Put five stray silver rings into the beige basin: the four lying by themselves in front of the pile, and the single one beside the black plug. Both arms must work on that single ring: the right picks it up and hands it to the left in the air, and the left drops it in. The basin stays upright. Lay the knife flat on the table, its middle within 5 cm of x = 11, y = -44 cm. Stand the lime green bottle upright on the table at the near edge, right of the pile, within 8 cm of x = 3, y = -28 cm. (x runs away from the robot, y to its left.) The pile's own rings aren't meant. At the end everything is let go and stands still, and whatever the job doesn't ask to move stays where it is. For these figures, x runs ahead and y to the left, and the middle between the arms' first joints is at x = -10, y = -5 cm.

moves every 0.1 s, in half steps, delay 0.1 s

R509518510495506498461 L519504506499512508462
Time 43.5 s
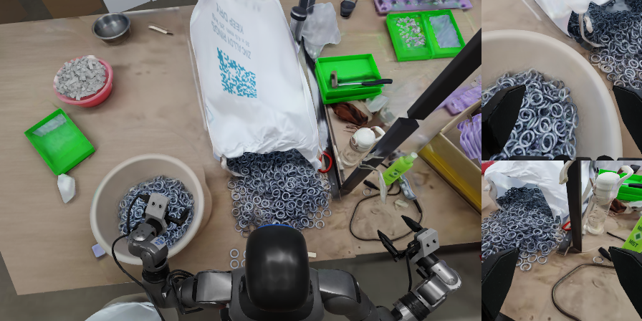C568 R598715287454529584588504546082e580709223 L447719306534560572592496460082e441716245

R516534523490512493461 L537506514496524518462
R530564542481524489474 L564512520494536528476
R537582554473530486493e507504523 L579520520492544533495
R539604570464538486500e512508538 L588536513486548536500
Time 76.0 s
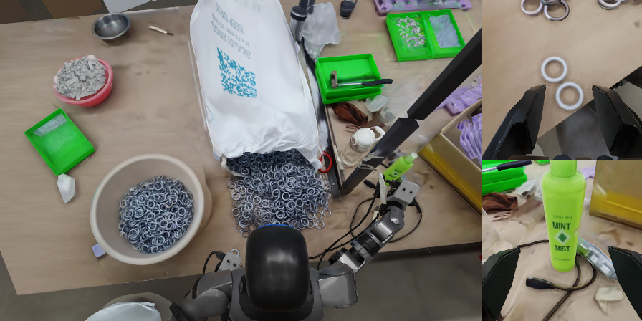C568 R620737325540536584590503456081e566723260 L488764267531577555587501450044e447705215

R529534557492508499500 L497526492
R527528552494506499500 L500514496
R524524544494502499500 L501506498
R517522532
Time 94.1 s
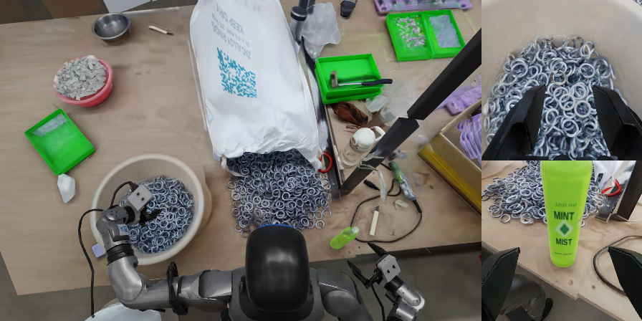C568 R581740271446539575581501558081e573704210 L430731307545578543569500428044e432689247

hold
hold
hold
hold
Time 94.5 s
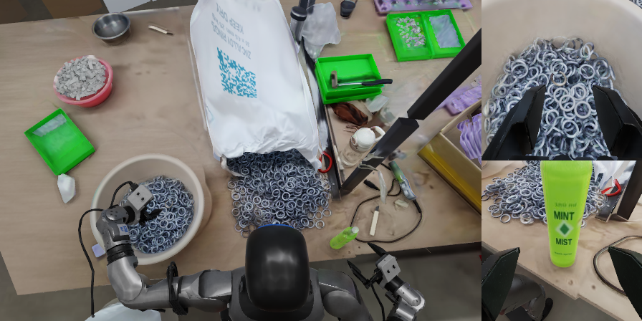C568 R581740271446539575581501558081e573704210 L430730308546577544569500428044e432689247

hold
hold
hold
hold
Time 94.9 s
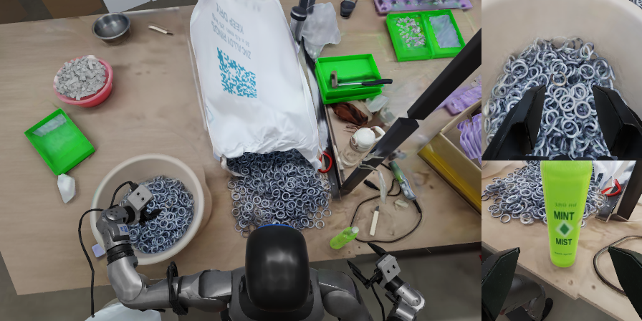C568 R581740271446539575581501558081e573704210 L430730308546577544569500428044e432689247

hold
hold
hold
hold
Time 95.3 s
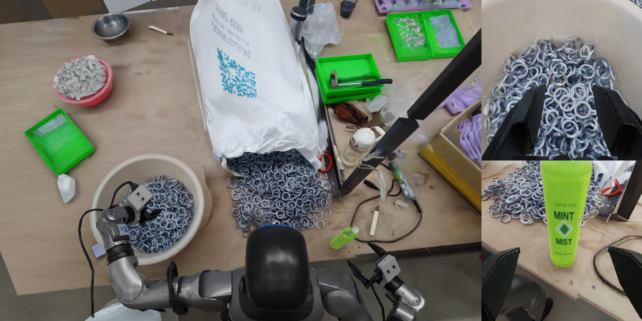C568 R581740271446539575581501558081e573704210 L430730307546577544569500428044e432689247

done
